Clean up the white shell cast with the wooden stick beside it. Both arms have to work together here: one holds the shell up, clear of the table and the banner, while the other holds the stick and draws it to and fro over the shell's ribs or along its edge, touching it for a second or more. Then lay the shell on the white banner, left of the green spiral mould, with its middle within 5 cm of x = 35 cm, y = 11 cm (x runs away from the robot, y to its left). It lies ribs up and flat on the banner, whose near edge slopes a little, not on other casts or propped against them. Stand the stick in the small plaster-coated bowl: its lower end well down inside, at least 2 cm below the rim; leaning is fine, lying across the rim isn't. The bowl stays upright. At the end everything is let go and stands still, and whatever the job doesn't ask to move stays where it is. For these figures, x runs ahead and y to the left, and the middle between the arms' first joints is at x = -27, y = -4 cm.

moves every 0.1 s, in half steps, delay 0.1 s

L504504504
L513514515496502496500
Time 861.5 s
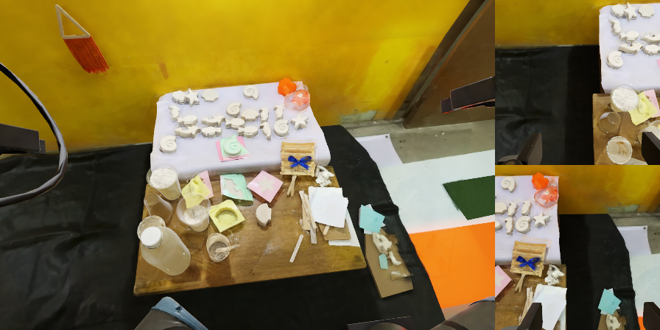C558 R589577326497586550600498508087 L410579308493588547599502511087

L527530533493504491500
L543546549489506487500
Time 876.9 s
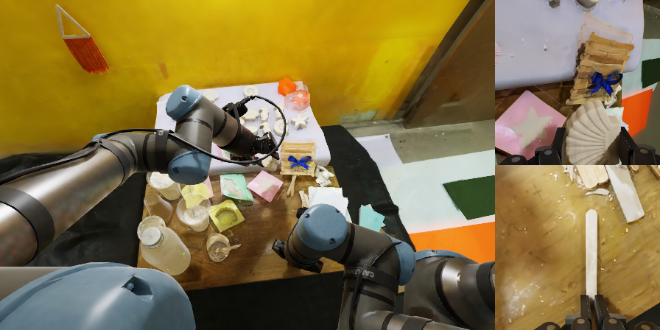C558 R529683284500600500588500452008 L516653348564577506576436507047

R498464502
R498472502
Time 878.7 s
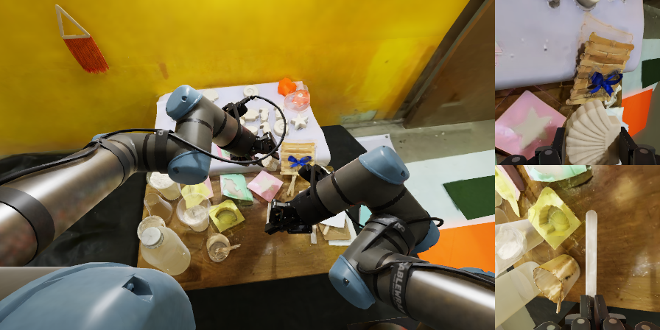C558 R511654300435575489575561474008 L516653348564577506576436507047

R506450535519492528500
R502476516511496513500
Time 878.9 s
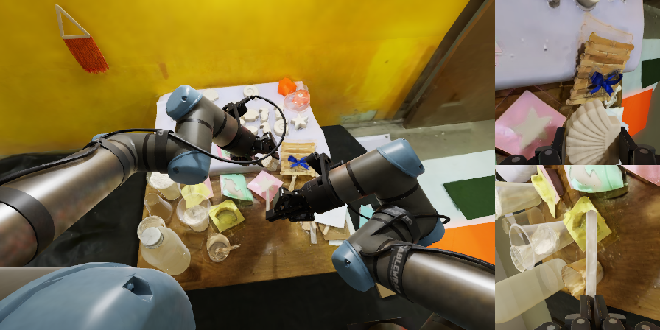C558 R511647305426567492567572482008 L516653348564577506576436507047

R502496504
hold
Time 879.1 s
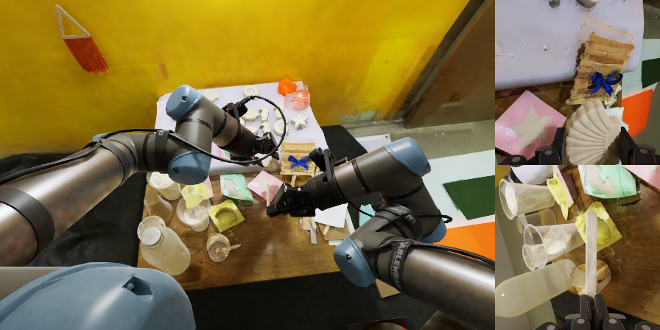C558 R511645306424564493564575485008 L516653348564577506576436507047

hold
hold
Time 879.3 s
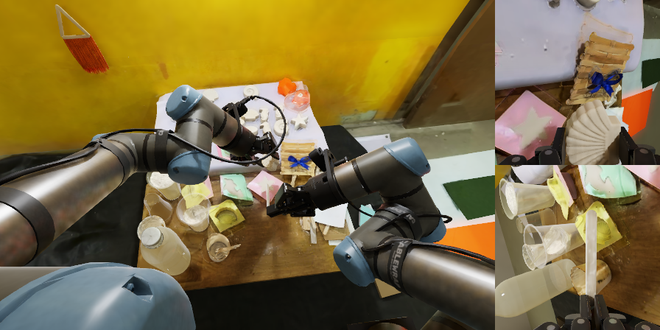C558 R511645306423564493564575485008 L516653348564577506576436507047

hold
L504498464
L508500398
L512500366
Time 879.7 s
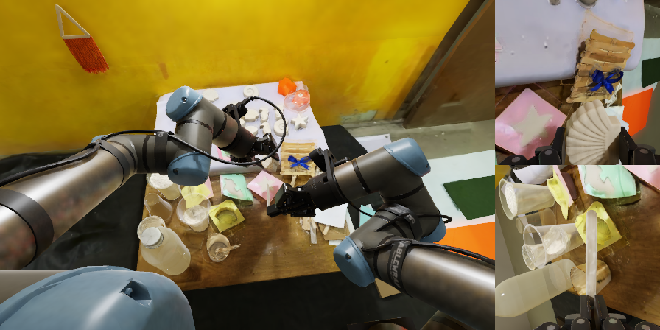C558 R511645306423564493564575485008 L516653345564577505576436507047

L509500410
L505498472
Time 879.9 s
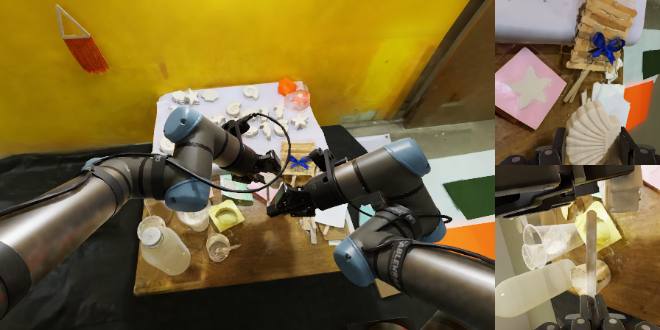C558 R511645306423564493564575485008 L517654333564577505576436507047

hold
hold
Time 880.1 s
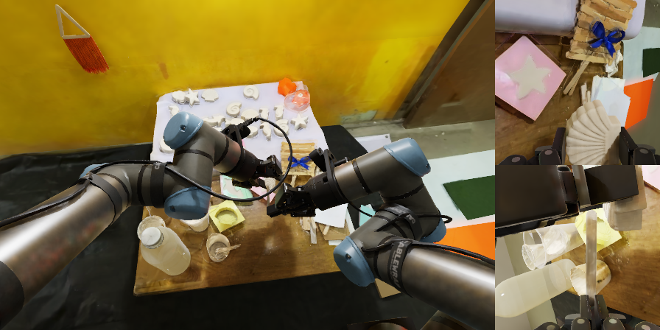C558 R511645306423564493564575485008 L518653331564577505576436507047

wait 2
R502502500
R504504500
R504506500
R504504500
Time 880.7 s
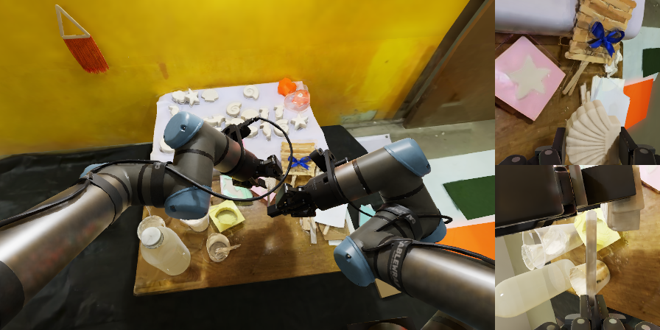C558 R512646306423564493564575485008 L518653331564577506576436507047

R502504500
R504502500
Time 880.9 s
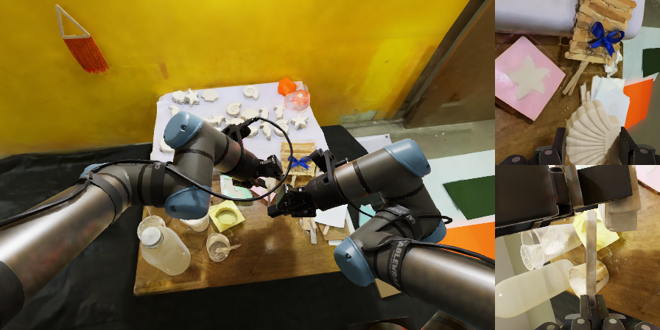C558 R512646306423564493564575485008 L518653331564577506576436507047

R502504500
R502502500
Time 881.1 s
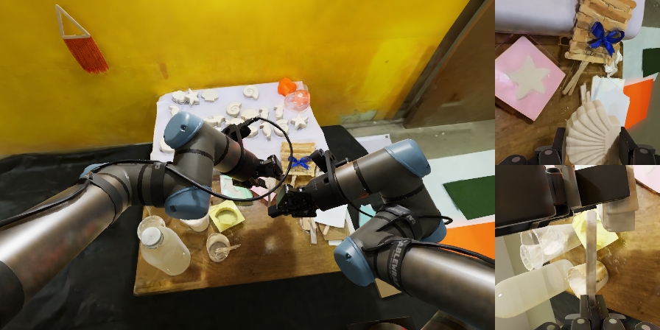C558 R512646306423564493564575485008 L518653331564577506576436507047

hold
hold
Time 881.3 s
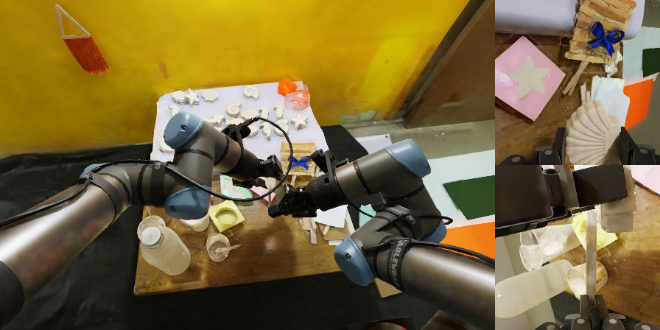C558 R513647307423564493564575485008 L518653331564577506576436507047

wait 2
R502502500
R504502500
hold
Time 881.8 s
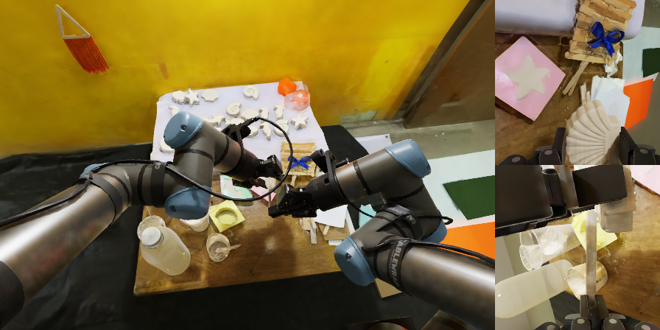C558 R513647307423564493564575485008 L518653331564577506576436507047

hold
hold
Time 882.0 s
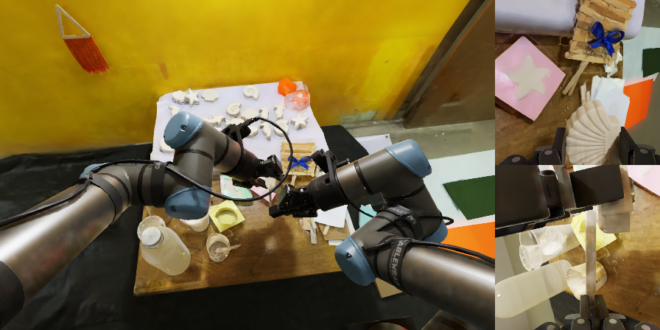C558 R513647307423564493564575485008 L518653331564577506576436507047

hold
R500502500
R502504500
R502504500
hold
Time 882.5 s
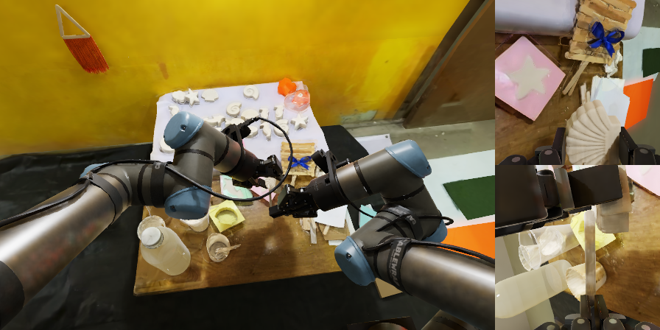C558 R513647307423564493564575485008 L518653331564577506576436507047

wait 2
R499500506
R499500512
R498500518
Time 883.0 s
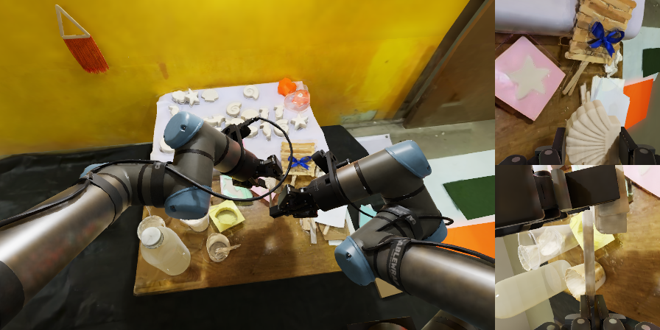C558 R513647307423564493564575485008 L518653331564577506576436507047

R498500518
R498500518
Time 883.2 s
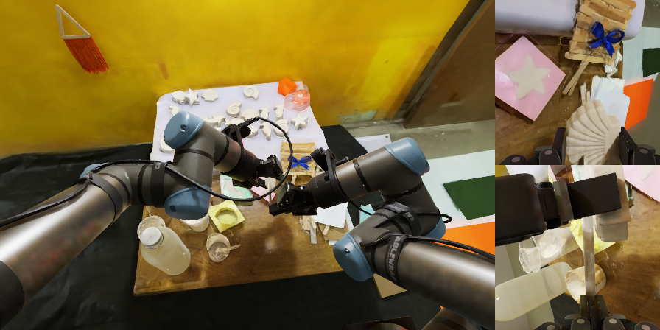C558 R513647308423564493564575485008 L518653331564577506576436507047

R498500518
R498500518
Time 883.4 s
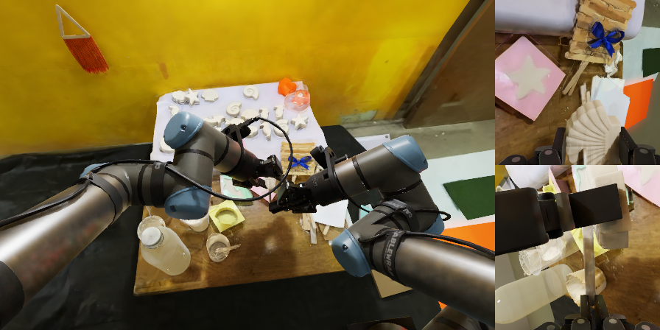C558 R513647310423564493564575485008 L518653331564577506576436507047

R498500518
R498500518
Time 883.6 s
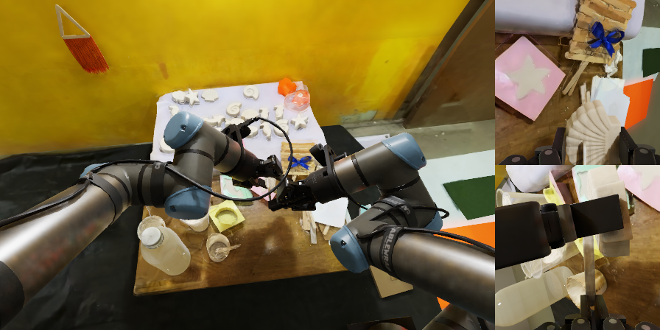C558 R513648312423564493564575485008 L518653331564577506576436507047

R498500520
R499500506
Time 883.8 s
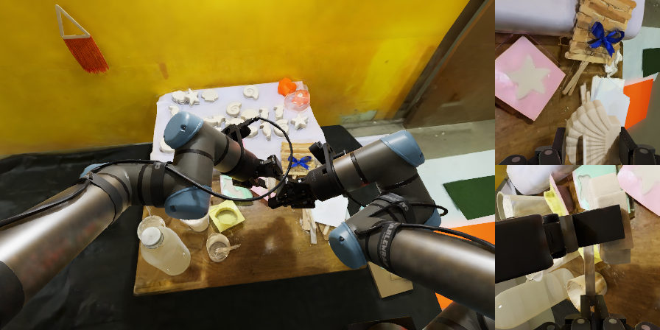C558 R513648313423564493564575485008 L518653331564577506576436507047

R501500494
R502498482
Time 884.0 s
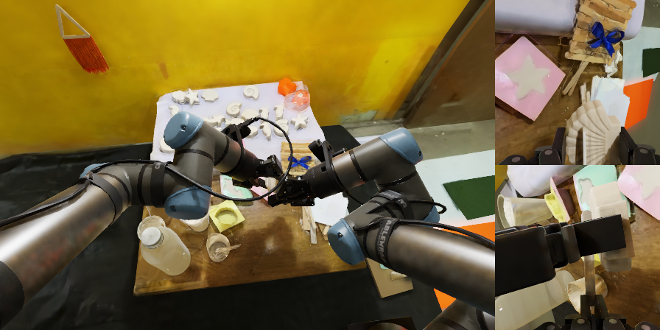C558 R513648314423564493564575485008 L518653331564577506576436507047

R502498484
R502498482
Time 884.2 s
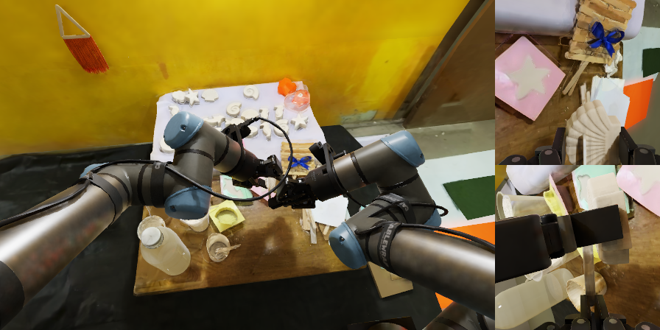C558 R513648312423564493564575485008 L518653331564577506576436507047

R500500482
R500498482
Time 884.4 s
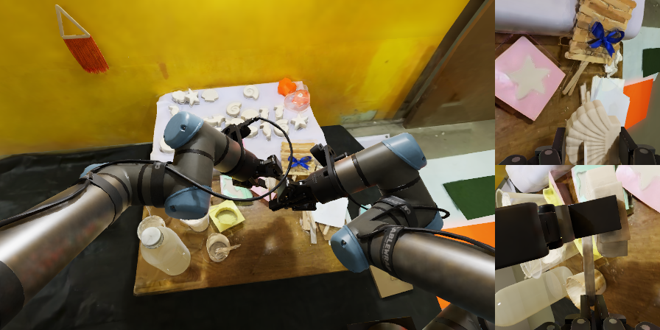C558 R513648311423564493564575485008 L518653331564577506576436507047

R500498484
R502498484
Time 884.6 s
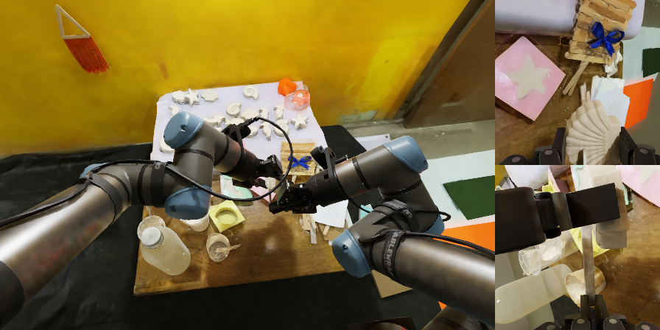C558 R513648309423564493564575485008 L518653331564577506576436507047

R500500482
R501500494
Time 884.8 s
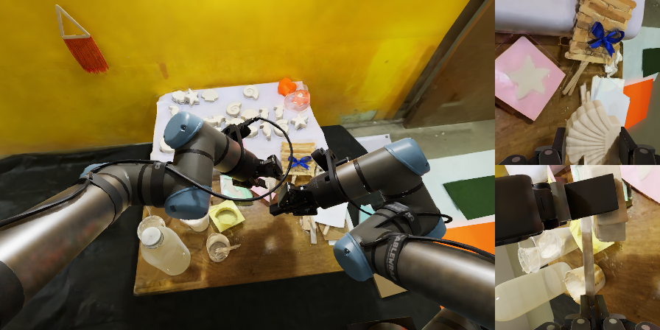C558 R514648307423564493564575485008 L518653331564577506576436507047

R499500506
R498500518
